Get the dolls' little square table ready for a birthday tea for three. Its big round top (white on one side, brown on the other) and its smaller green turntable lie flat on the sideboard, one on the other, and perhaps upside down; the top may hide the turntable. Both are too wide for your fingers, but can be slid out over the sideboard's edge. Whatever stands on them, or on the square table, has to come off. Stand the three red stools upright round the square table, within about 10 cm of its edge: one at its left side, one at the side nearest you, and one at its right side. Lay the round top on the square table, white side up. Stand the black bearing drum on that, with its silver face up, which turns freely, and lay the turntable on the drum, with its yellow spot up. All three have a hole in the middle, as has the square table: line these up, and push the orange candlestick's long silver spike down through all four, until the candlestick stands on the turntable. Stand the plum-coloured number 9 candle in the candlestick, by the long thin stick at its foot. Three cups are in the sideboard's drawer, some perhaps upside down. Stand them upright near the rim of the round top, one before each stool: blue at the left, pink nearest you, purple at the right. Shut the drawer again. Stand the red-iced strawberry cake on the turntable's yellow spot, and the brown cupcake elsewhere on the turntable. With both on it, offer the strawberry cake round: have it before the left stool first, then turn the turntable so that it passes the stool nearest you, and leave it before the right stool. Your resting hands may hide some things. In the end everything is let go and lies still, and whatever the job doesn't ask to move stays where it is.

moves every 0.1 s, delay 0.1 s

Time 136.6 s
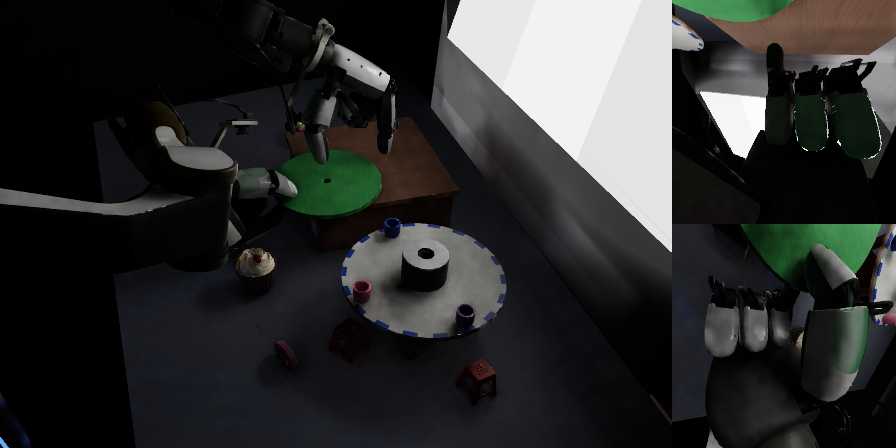C539 R483645440599516499515402490007 L506634455531560426587513547083

R500496500 L506476502481485498500
R500492500 L509465504473478497500
R501483499502499499498 L510455511469475497500
R501476500504498497498 L512449514465474496500
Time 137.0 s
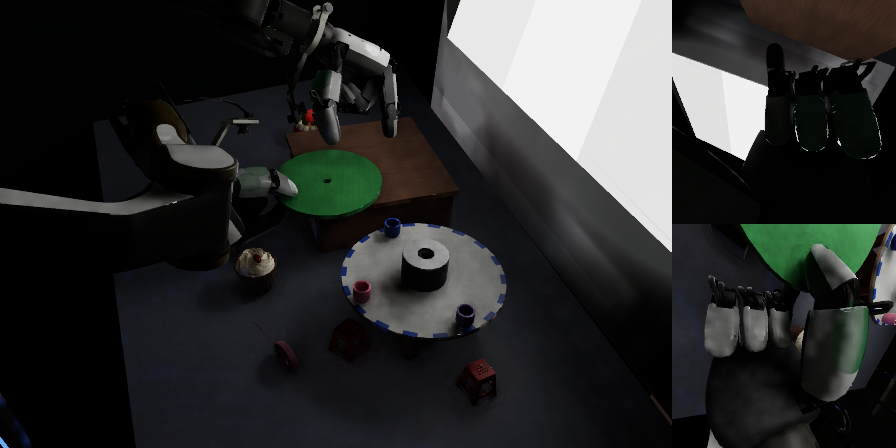C539 R483643440599517499516402489007 L509622455551533421574529560083

R504471497513496492498 L513444516462474495496
R506470494521494488498 L511444519462475495500
R507469488529490485498 L510443521461477495500
R506468483535488484498 L509444522460479495500
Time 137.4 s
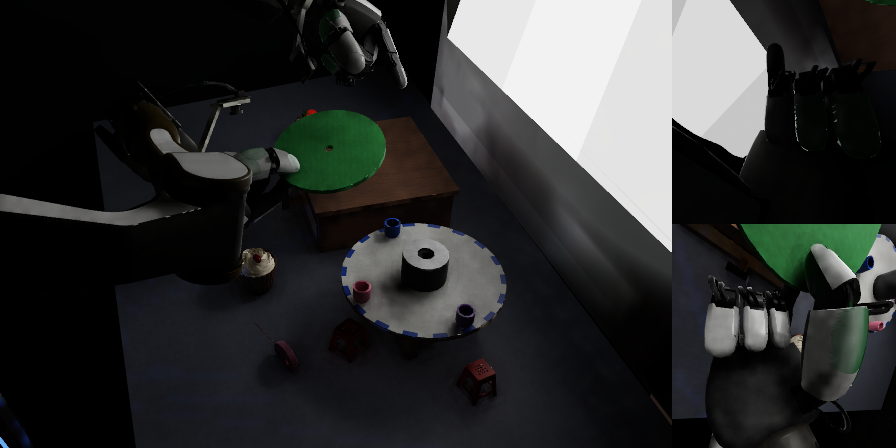C539 R485631440600500508503407463007 L514600460577488437556560557083

R505465480535484483498 L507444525459480496500
R506462479533482481498 L504446525459482496500
R506460479527478478498 L502448526457484497494
R505458479522476474498 L500451526457486497494
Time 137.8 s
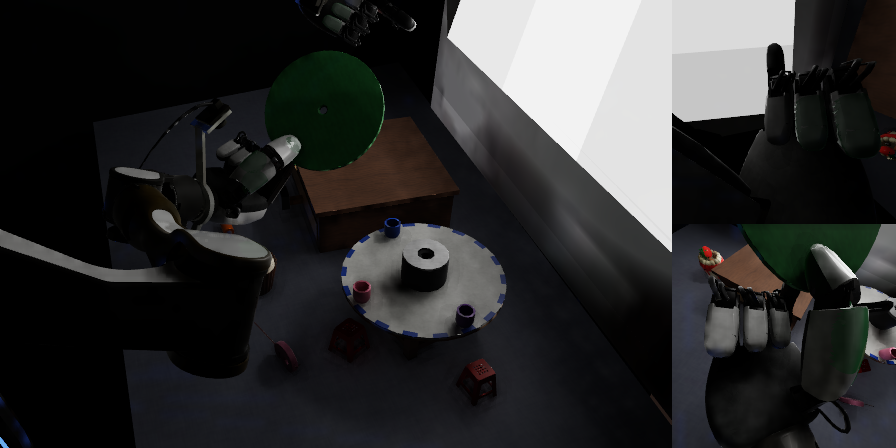C539 R486616434592469525499435424007 L517578468587457477548584526082

R505464479512476472498 L498456526456488498493
R504470481504477470498 L495459524456490499495
R506481484499485476498 L493466522455493501495
R508489487498492483498 L492469520455496501500
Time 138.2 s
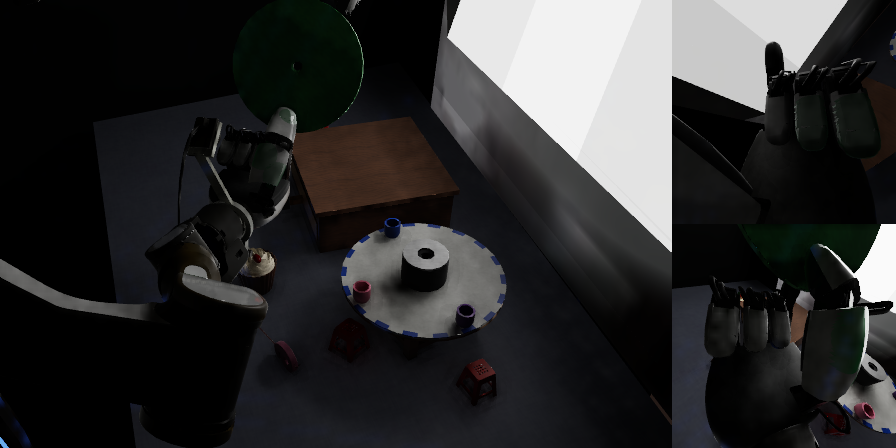C539 R486604428563437545503444417007 L515560479588458524548583470075

R505494493499497492498 L491476516455498503495
R501497498499499497498 L490481512455500505500
R499498500 L488488504456504507495
R498498500 L487492498457507508500
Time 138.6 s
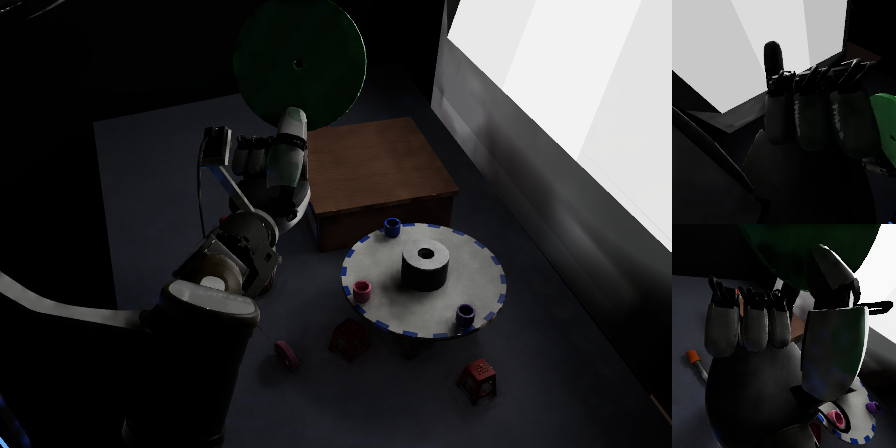C539 R487604427559435548503442419007 L512554482591489541540551424070

R498497500 L485499491458510512495
R498497500 L484503485459512514500
R498497501 L480508477462515516494
R499498500 L477512472464517518495
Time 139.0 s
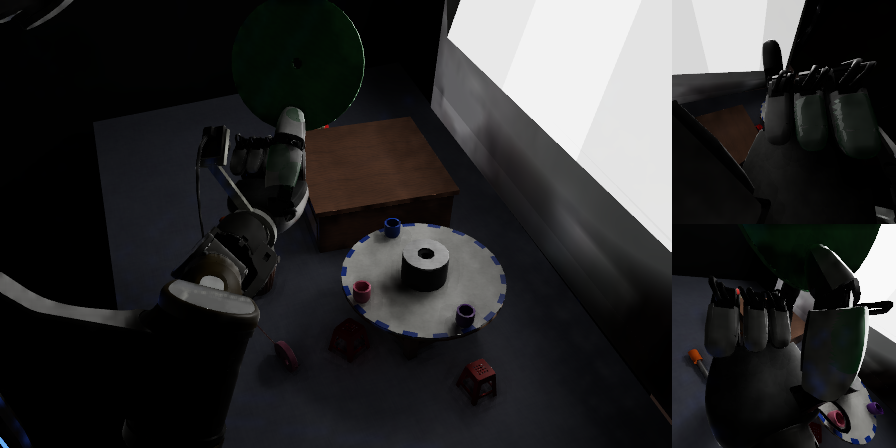C539 R487603427559435548503442418007 L506555477594525523521510403066

L470517465467519522500
L466520462469521524500
L460522459472523525500
L457525460474523528500
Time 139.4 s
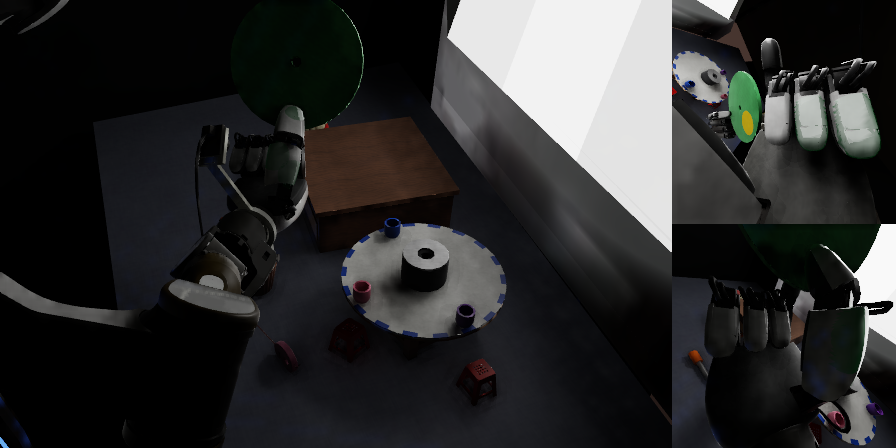C539 R487603427559435548503443418007 L493561461580555476497465406063

L455524464479522528500
L454522468482520527500
L465516479488514520500
L476512487493510513500
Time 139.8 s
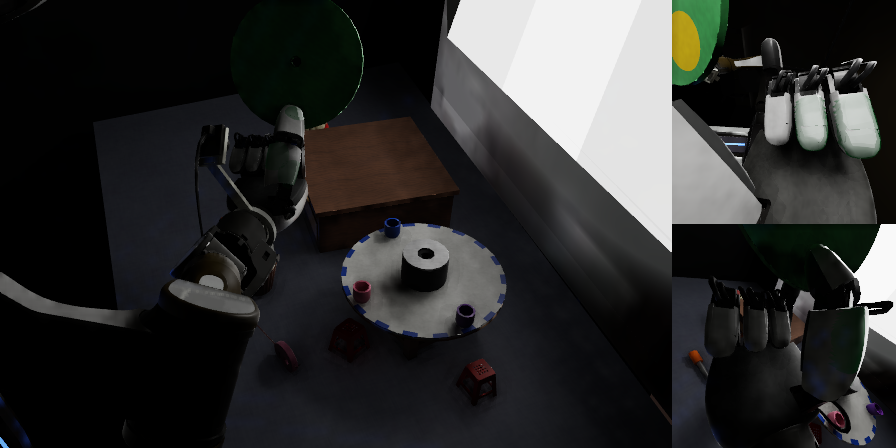C539 R487603427559435547503443418007 L477569448546567442489439422063

L489507495497505506500
L496504498500502503500
L499503499
hold
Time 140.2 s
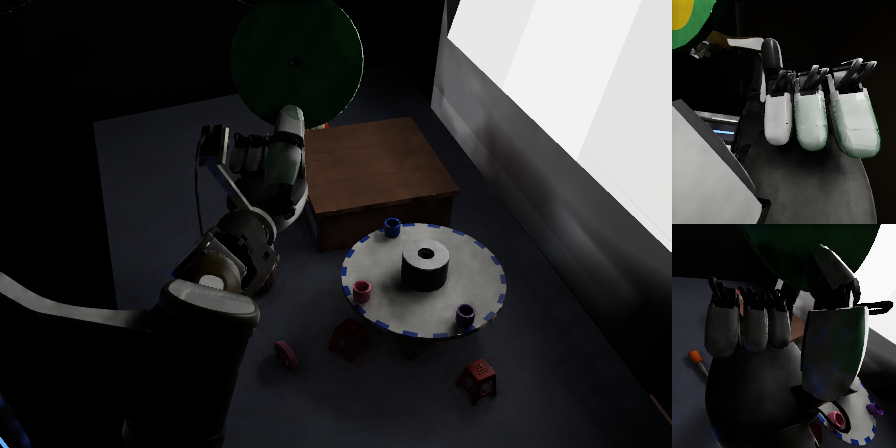C539 R487603427559435547503443418007 L474571447539568438490436423063

hold
hold
L500501498500500500487
L501502497501500500487
L503506494502500500474
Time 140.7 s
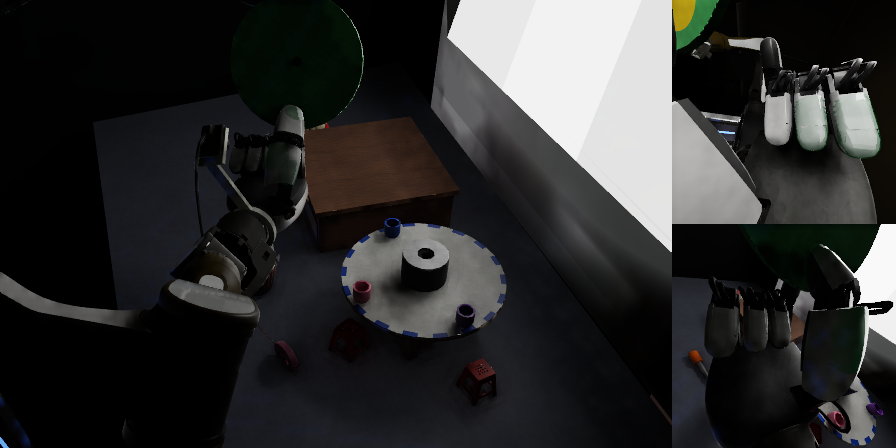C539 R487603427559435547503443418007 L474571447540568439490437423049

L505508492502499500480
L505512490503500501489
L504511489
L504510490
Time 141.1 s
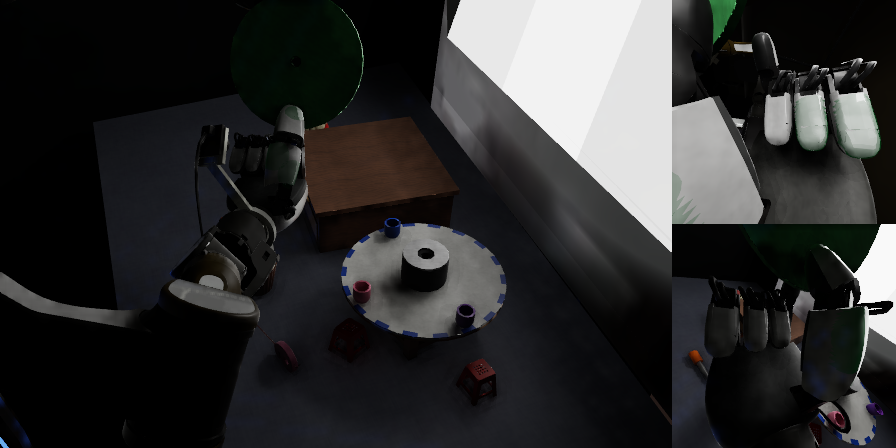C539 R487603427559435548503443418007 L476574444541570441490439421034

L502507493
L502507495
L503506495
L503507495
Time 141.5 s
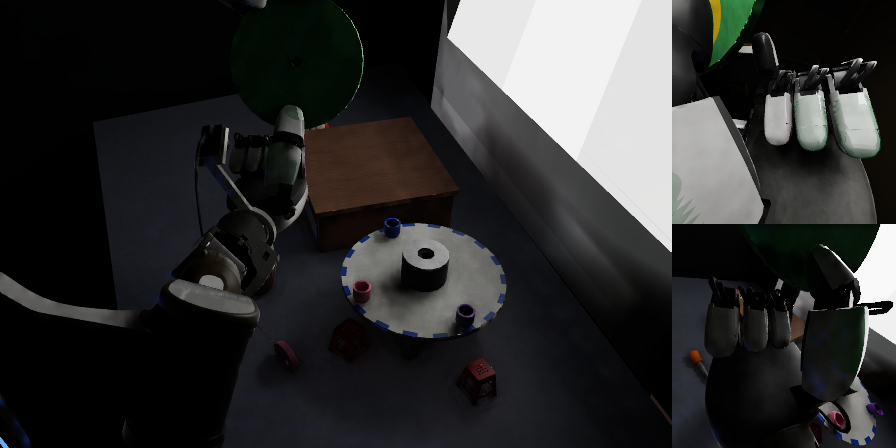C539 R487603427559435548503443418007 L477576442541570441490440421034

L503507494
L503506495
L502505495
L501503497
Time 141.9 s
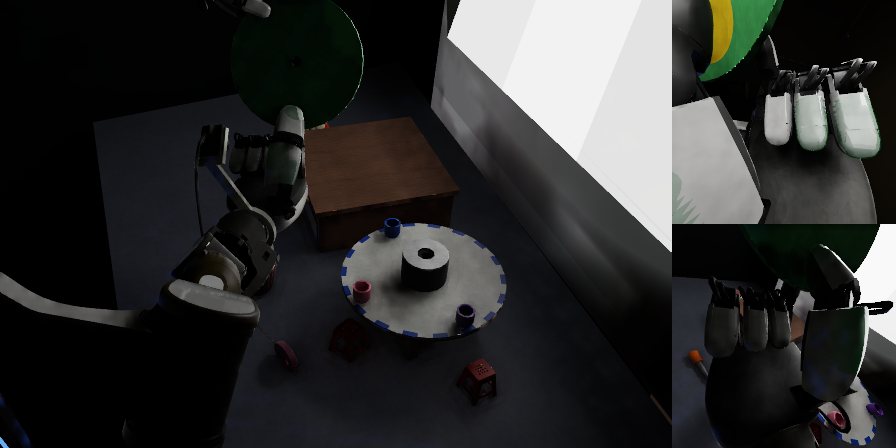C539 R487603427559435548503443418007 L478578441540570441490440421034

L501502498
L501501498500500500467
L500500498500500500467
L500500499500500500481
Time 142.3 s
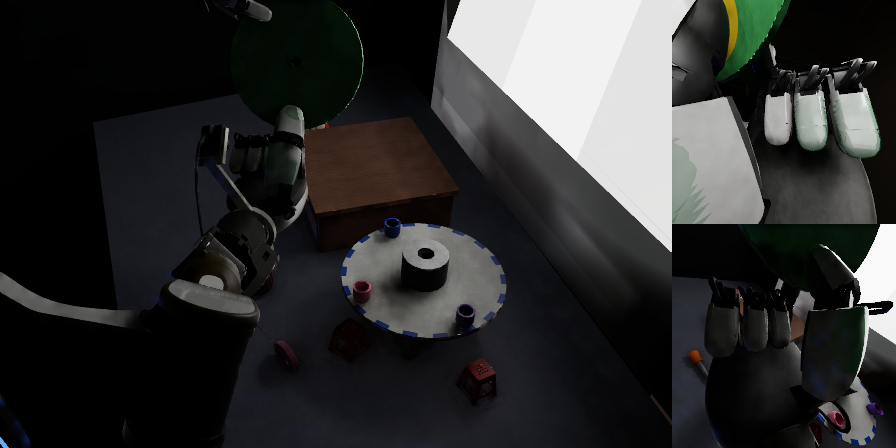C539 R487603427559435547503443418007 L478579441540570441490440421006

hold
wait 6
R500500501500500500532
R500500501500500499532
R497504499500500500523
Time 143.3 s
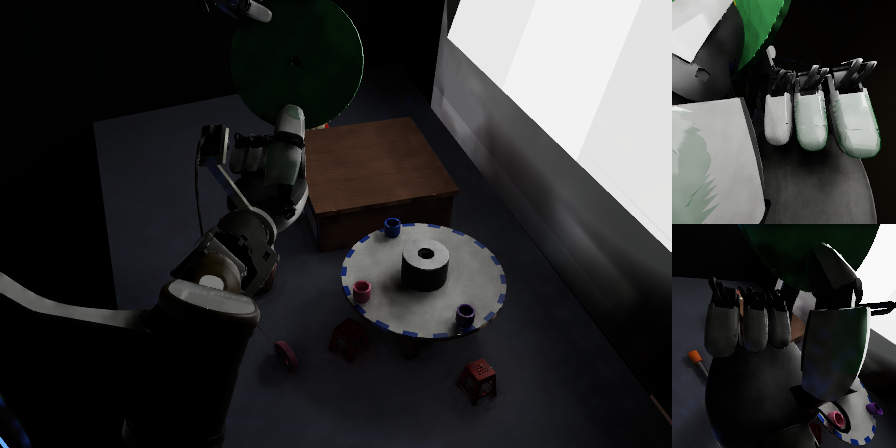C539 R487602427559434547502443418020 L478579441540570441490440421006

R493509497500500500514
R489518491500500500509
R485525486499501500507
R495525474496503500506 L503502498504502496499
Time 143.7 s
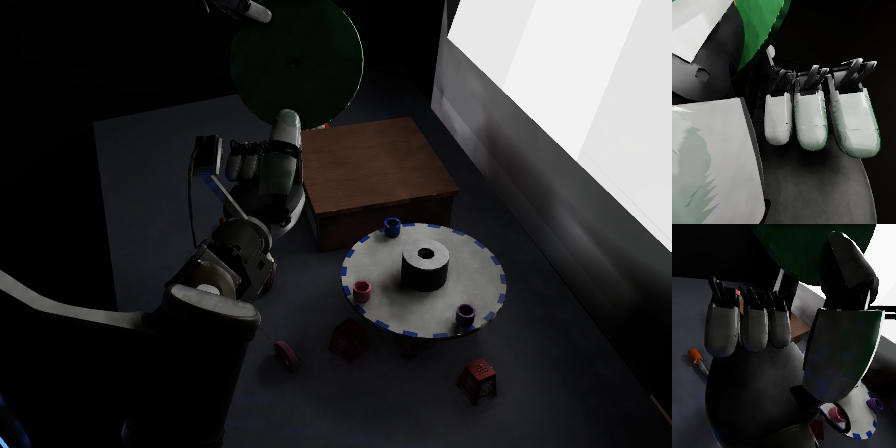C539 R483609422559434546501443418027 L478579441541571442490441420006

R507520464494506499505 L507505496507504492499
R528510450492510496505 L514511490513510484499
R542505440491513495505 L519515484518515478499
R548505435490514494500 L523522477523518475499
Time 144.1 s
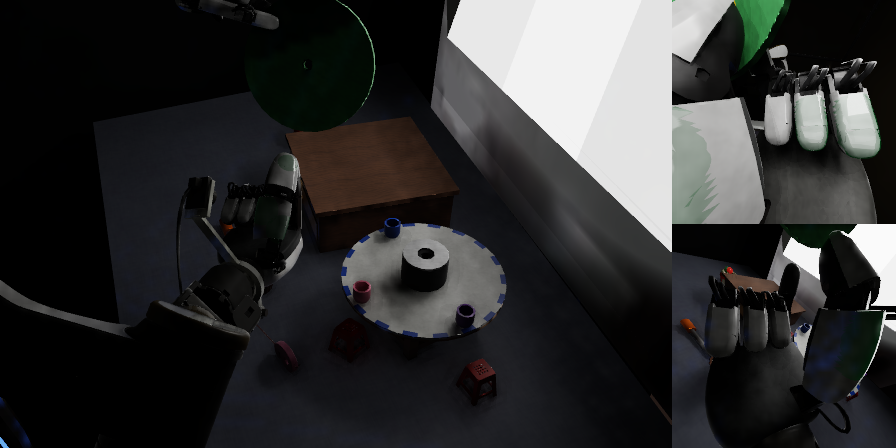C539 R492613404562436545490436424028 L484584438553570452466466413006

R549507434489514494500 L526523473525521472499
R546511436488514494500 L527526471526522471499
R545515437488513494500 L528528471526521471499
R545520438489513494500 L528530470525521471499
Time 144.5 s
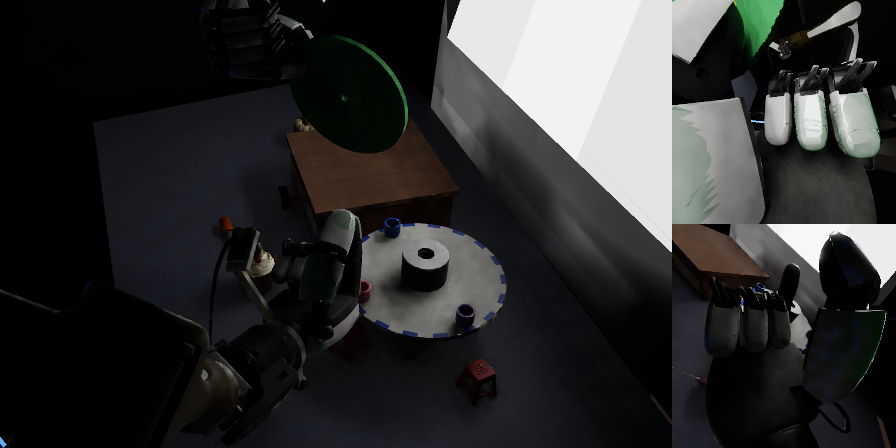C539 R509618381567439542474428436028 L494594430570559460439520423006

R544522439489512493500 L528533471525521471499
R540524444489511494500 L528537471526520472499
R536524449490510495500 L528539471526519471499
R527518462493508497500 L528542471526519470499
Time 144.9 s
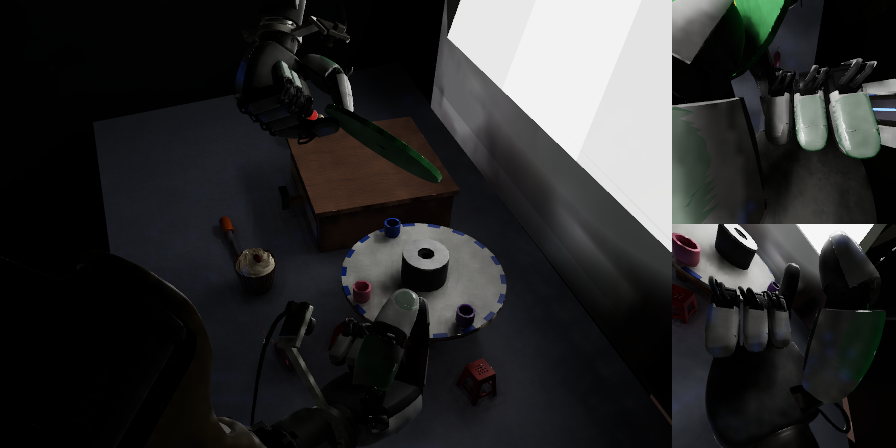C539 R522625362568439540461423449028 L502607423579544458440565453006

R518514475495505498500 L528544472526519470499
R507508489498502499500 L525543473524518472499
R501504497 L522539474521517474499
R500502499 L515528478514513481499
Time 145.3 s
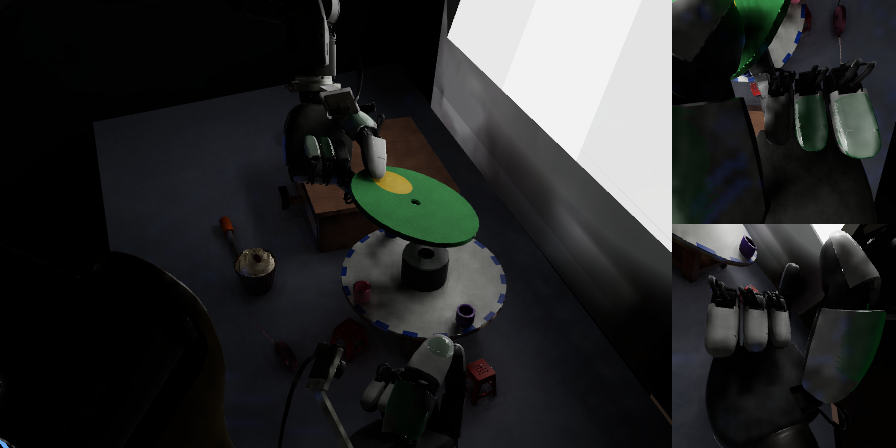C539 R526628356569439539458422454028 L512623415582527449466594494006

L510519484509509488499
L505508491504504494499
L503502495
L502499498
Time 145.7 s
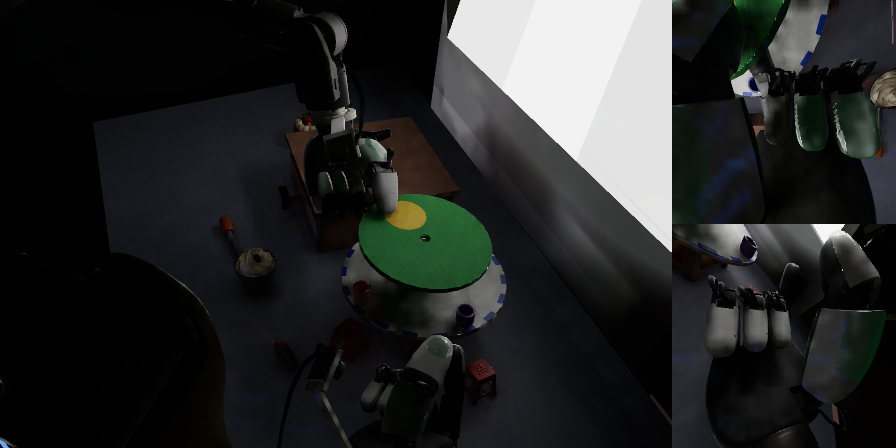C539 R526628356569439539458422454028 L514628411581522445476597504006

hold
hold
L502502500
L502504499500500499499
L502506499501500499499
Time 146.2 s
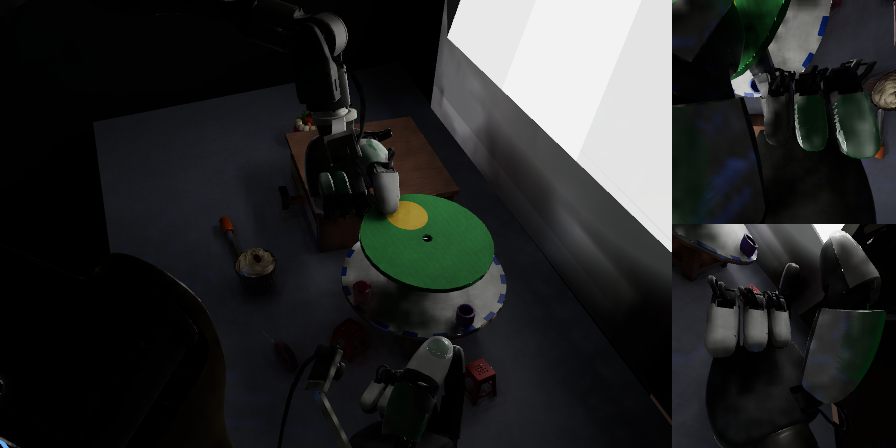C539 R526628356569439539458422454028 L515629411581522445477597504006

L501507499501501498499
L502506500
L501505500
L501504500
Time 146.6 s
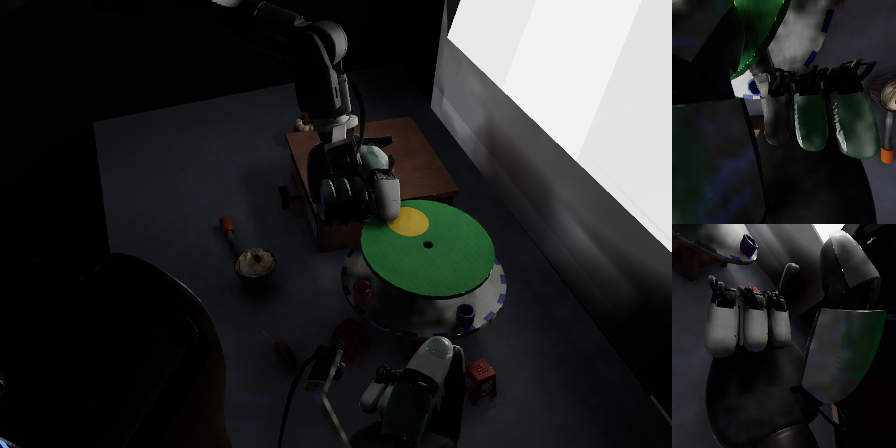C539 R526628356569439539458422454028 L515631411581521445478597505006

L501502499
hold
hold
hold
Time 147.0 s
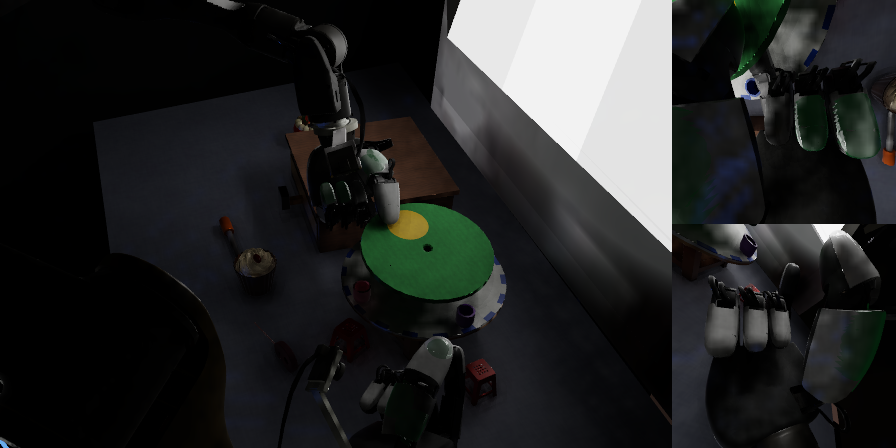C539 R526628356569439539458422454028 L515632410581521445478597505006

hold
L500500500500500501514
L500500500501500502509
L500501500503500503509
L500501500505500504507
L500501500506500506510
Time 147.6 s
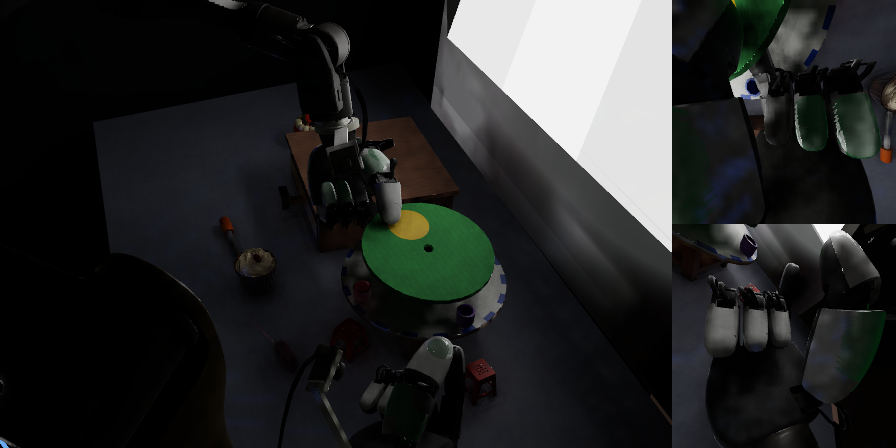C539 R526628356569439539458422454028 L515632411580525446475596508008

L500501499506500507509
L500501499506501506512
L500501498507501506510
L501501499507500507513
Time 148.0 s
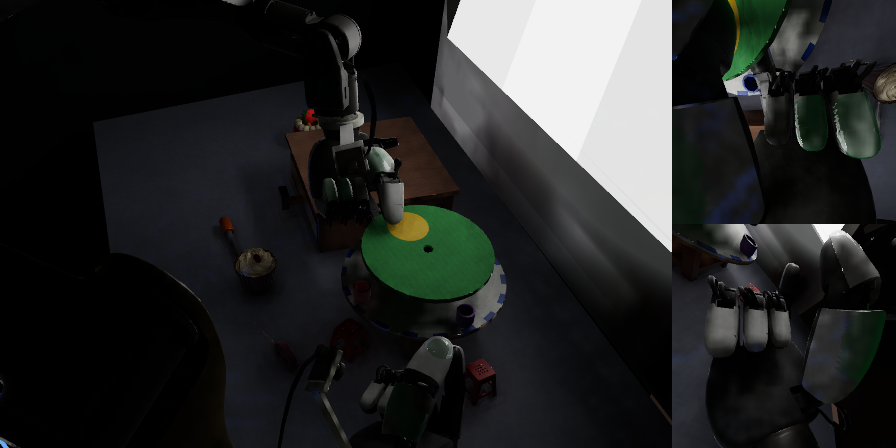C539 R526628356569439539458422454028 L515633411578536448467593516015

L501501498506500507511
L501502498506500506512
L501502498506500506509
L501501498504500504507
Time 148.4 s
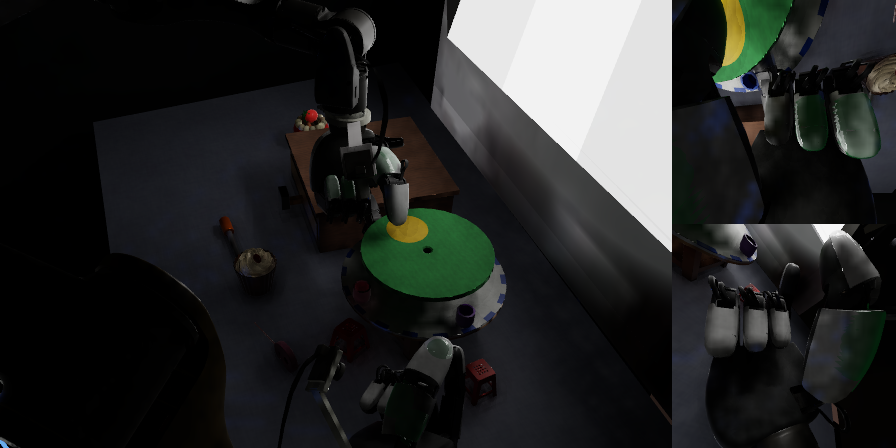C539 R526628356569439539458422454028 L516634411574547452459588523024

L501500498503501503505
L500501499502500502505
hold
hold
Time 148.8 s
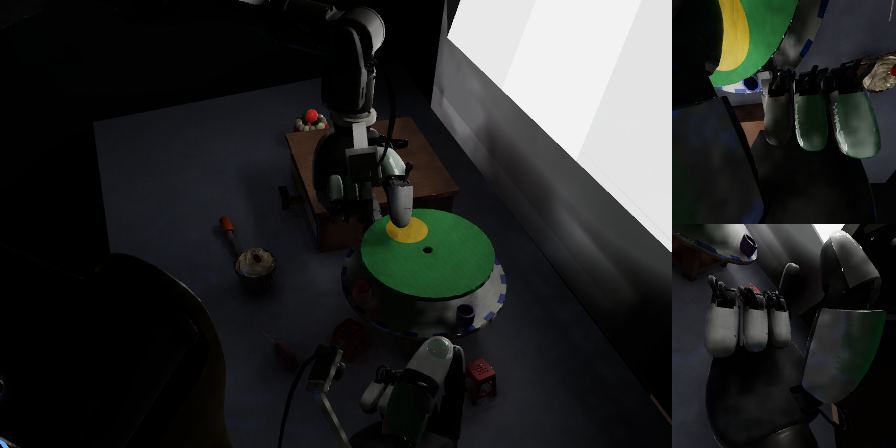C539 R526628356569439539458422454028 L516634410573549452458587524025

hold
hold
hold
hold
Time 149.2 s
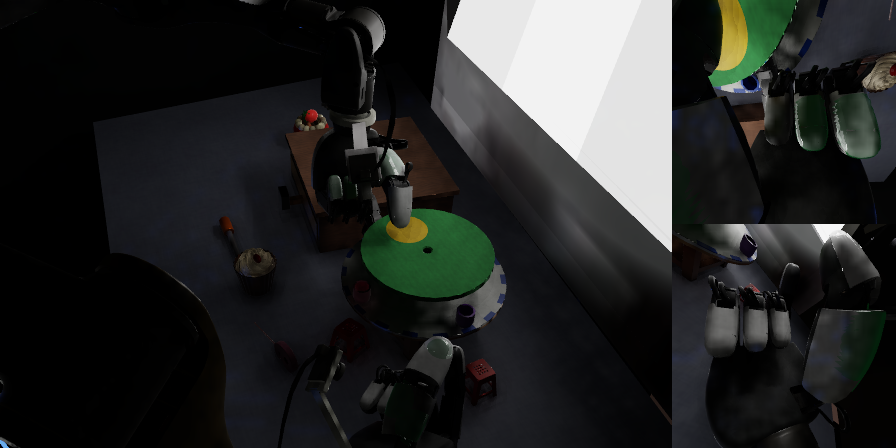C539 R526628356569439539458422454028 L516634410573549453457587525026

hold
L497500502
L495500505
L489499511500501500500
L485499517499501499500
L477497521496505494500
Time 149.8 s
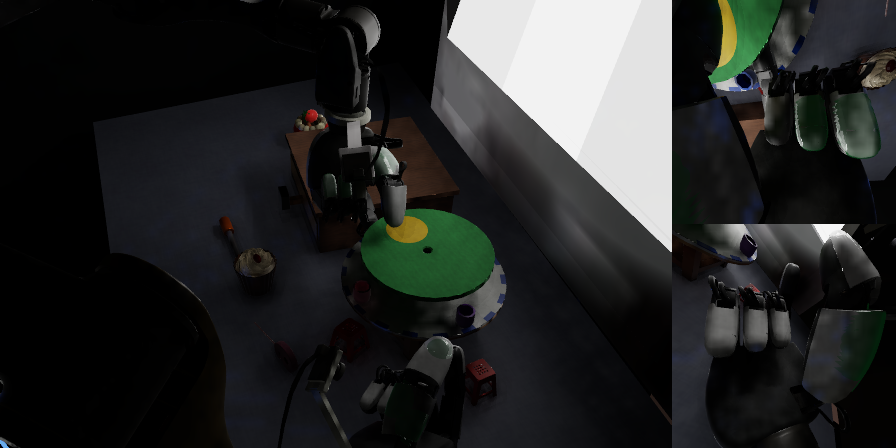C539 R526628356569439539458422454028 L511633412572547449460588526026

L471496523494509490500
L460493525492516482506
L453489527491521475506
L448487530493522469511
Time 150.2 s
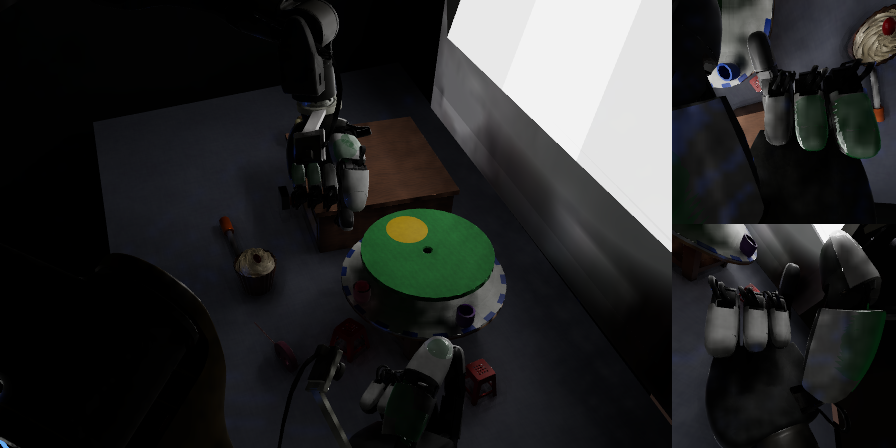C539 R526628356569439539458422454028 L496629416562520424495597522028

L446488532497521466510
L447492534504519464514
L450496534509517463512
L454503534516516464516
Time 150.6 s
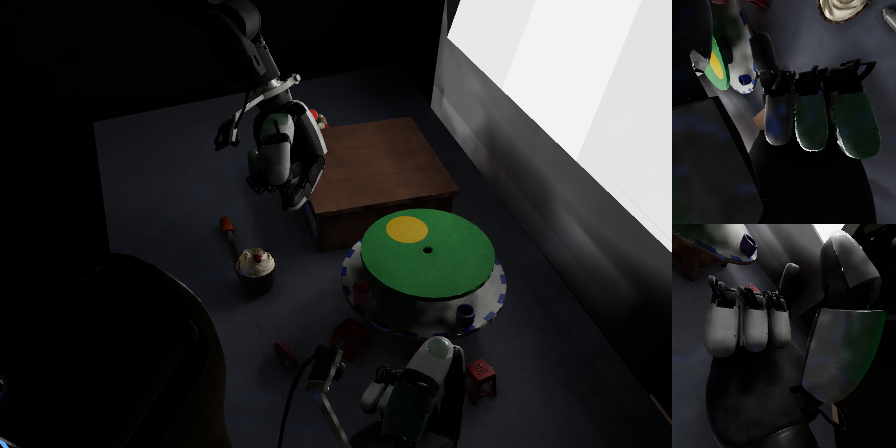C539 R526628356569439539458422454028 L478627423538500408545587519036

L459509534522513466513
L465518535528511470516
L469524534532510474513
L472533535538512478514
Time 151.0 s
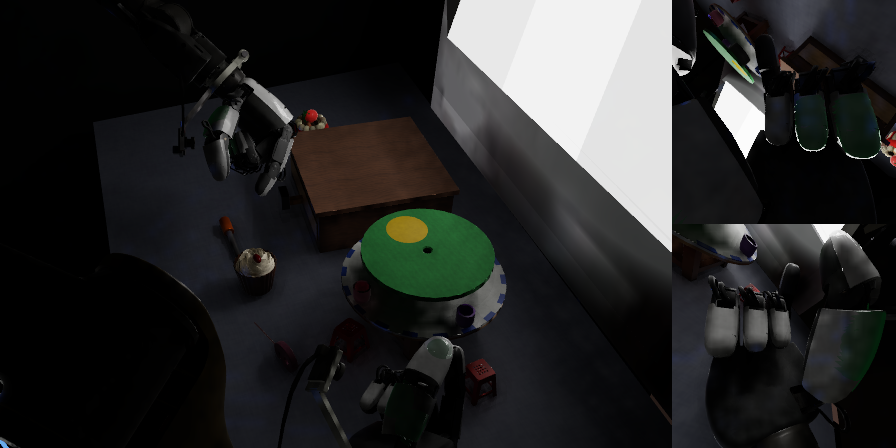C539 R526628356569439539458422454028 L464634435519524405584546529048

L478537533536509481511
L482541532536508485508
L482544530535507489506
L485534519523504494505
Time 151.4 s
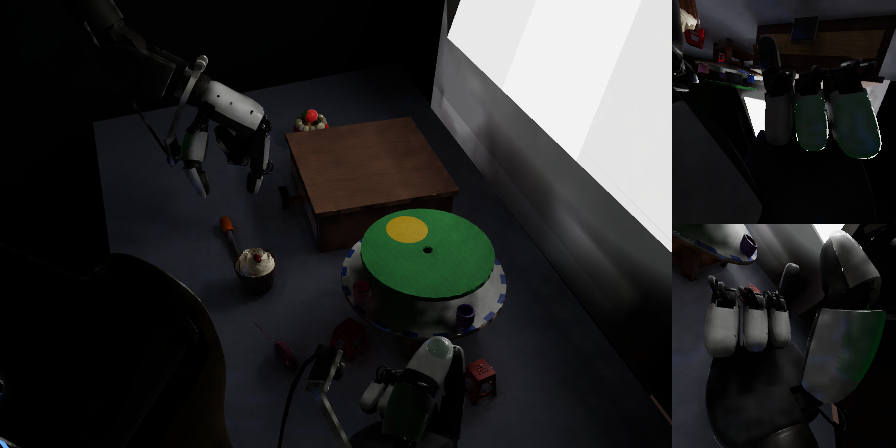C539 R526628356569439539458422454028 L458650451520569430595504531054

L487526509513502497500
L492514503506501499500
L496506500
L498502500
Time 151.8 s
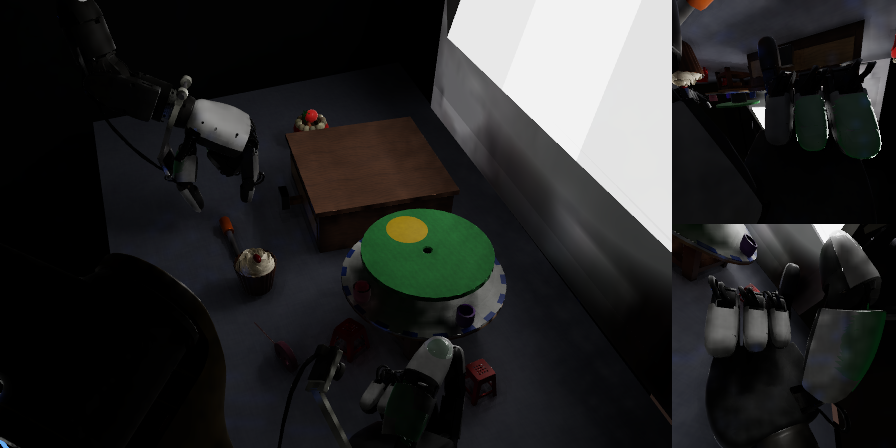C539 R526628356569439539458422454028 L456655452520574436596500530055

hold
hold
L500503500501500500488
L501505499501500500488
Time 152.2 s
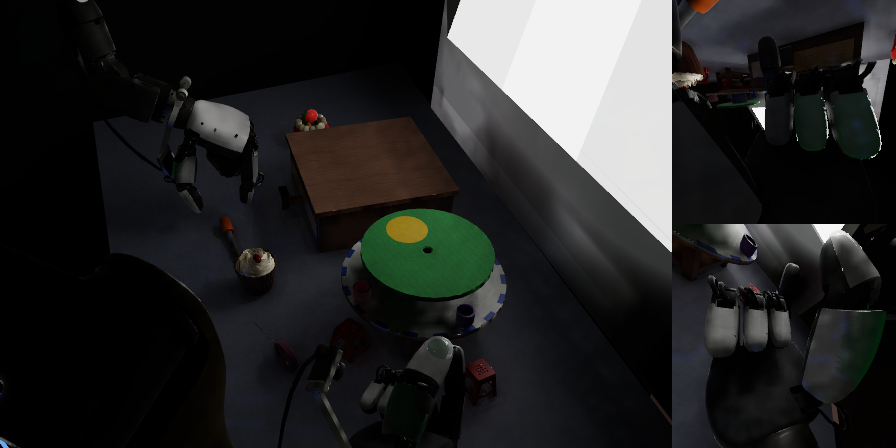C539 R526628356569439539458422454028 L455655452520574436596500530053

L501511495500500500487
L501513493499500500491
L501512493499501500495
L500511494
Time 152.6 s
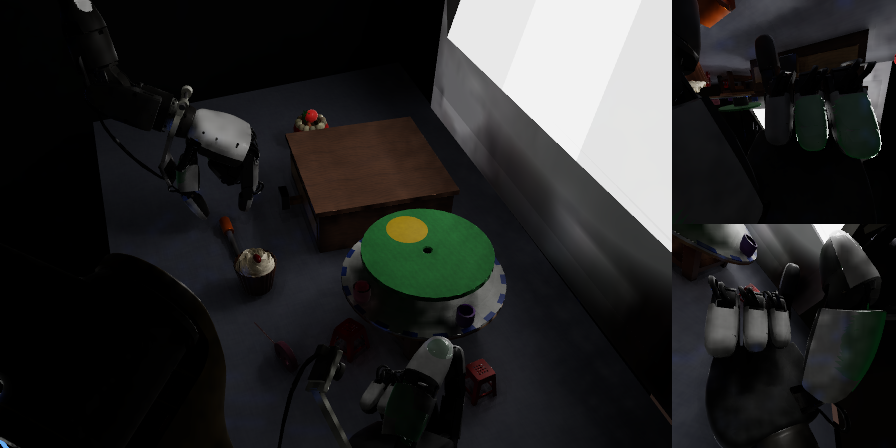C539 R526628356569439539458422454028 L456659450520574436596500529043

L501509495
L501509495
L501508496
L501506497
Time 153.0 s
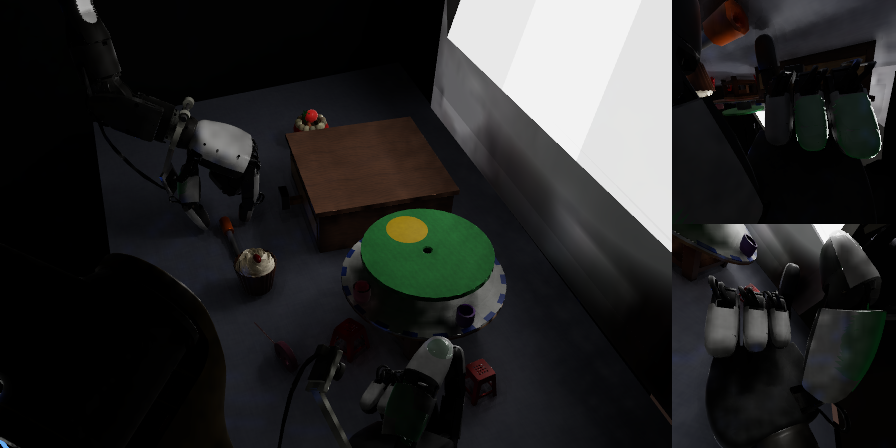C539 R526628356569439539458422454028 L456662449519574436596500528043

L501506497
L501506497
L501506497
L501506497
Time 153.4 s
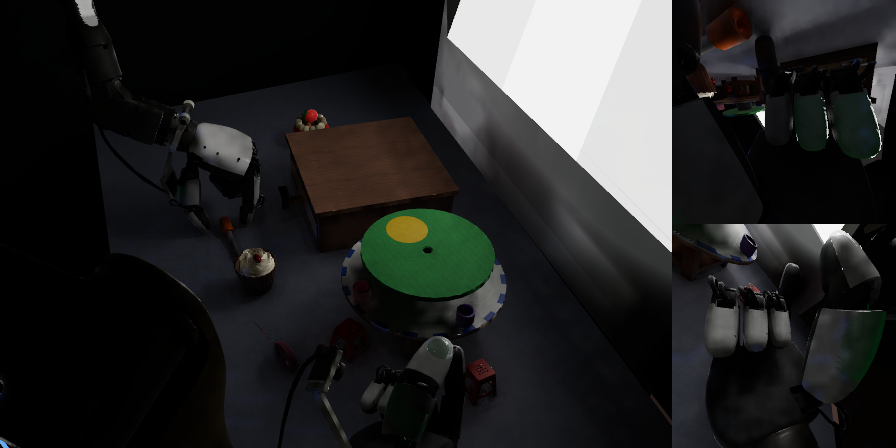C539 R526628356569439539458422454028 L456662449520574436596499529043

L500506497500500501460
L500506497500500501460
L499504498500500501474
L499501498499500500490
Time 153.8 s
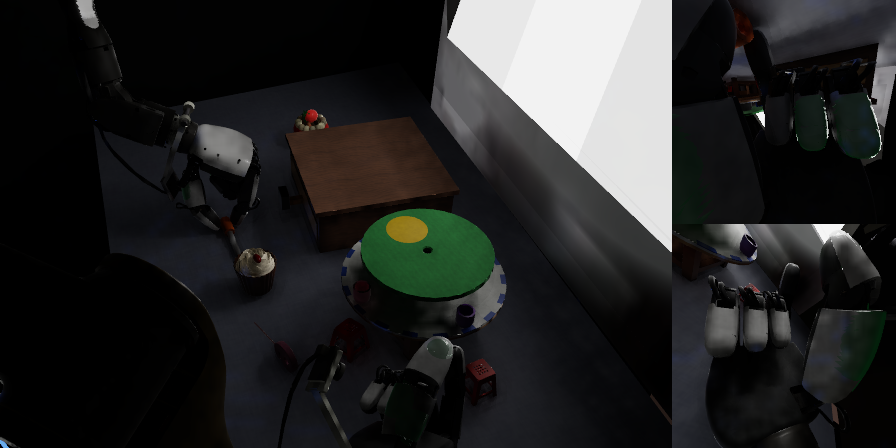C539 R526628356569439539458422454028 L457663448520574436596499529014

L498501499500500501491
L498501500500500501491
hold
hold
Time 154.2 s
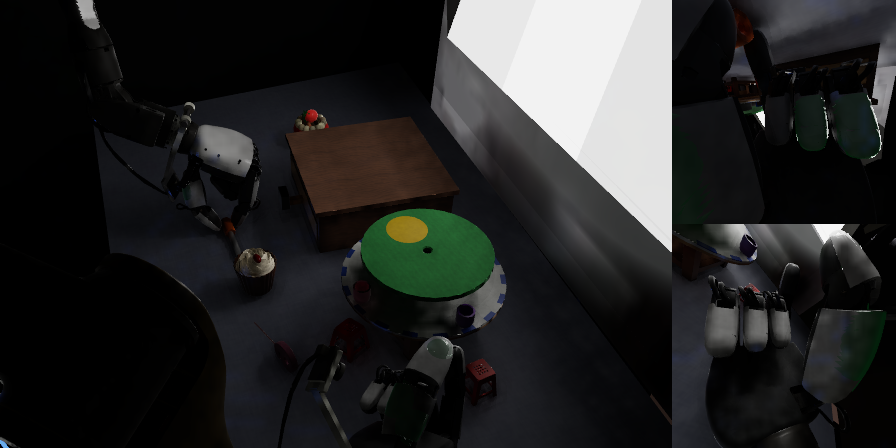C539 R526628356569439539458422454028 L456663448520574436596499529014

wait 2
L499496500
L498492499
L501476502502503498491
L507461506504505495491
L519446508510512487491
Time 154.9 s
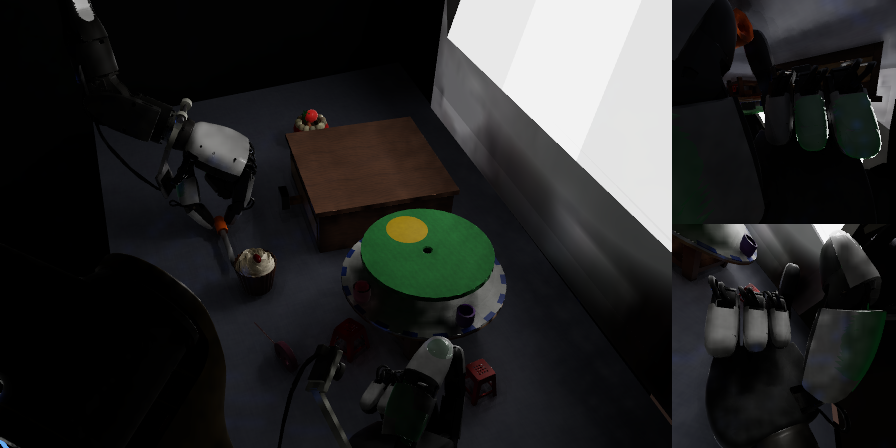C539 R526628356569439539458422454028 L455657447516575436597500524014

L526438508514518482491
L536436500519525477491
L542437494522528473491
L548441484521530471491
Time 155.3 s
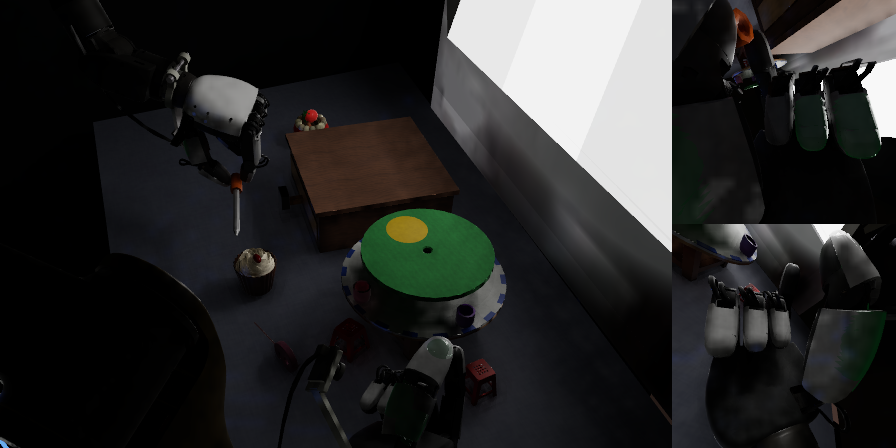C539 R526628356569439539458422454028 L467635445517584449595472486014

L549446479521531471491
L551451477521530472491
L552454474521529472491
L554457470521529471491
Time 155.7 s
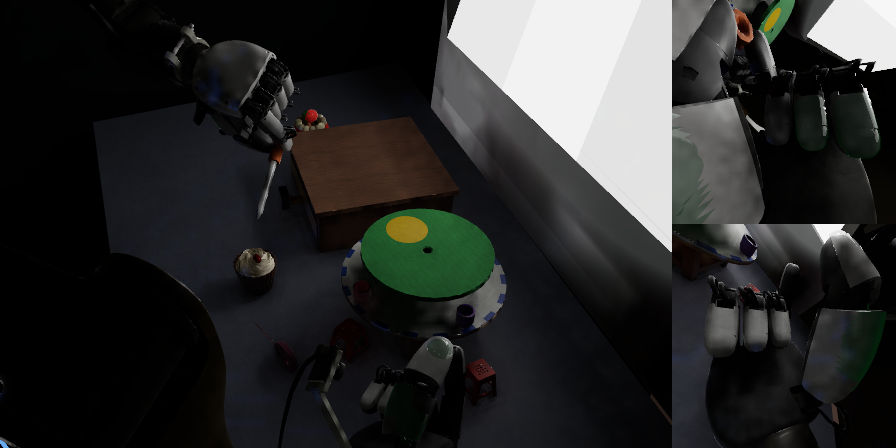C539 R526628356569439539458422454028 L483618436530589467564455437014

L555459466520530471491
L556464460521532472491
L557466455521533472491
L557472449521533473491
